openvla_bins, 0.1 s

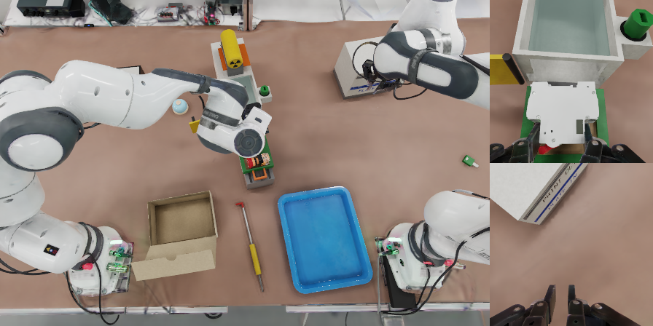R 416 -241 939, 1 35 94, 79 57 -22, 15. L 13 -110 1040, 1 -19 98, 96 -26 -6, 45. Camera 1053, -1 -35 -94

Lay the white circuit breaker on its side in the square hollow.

128 128 128 128 128 128 45 128 128 129 127 123 130 15
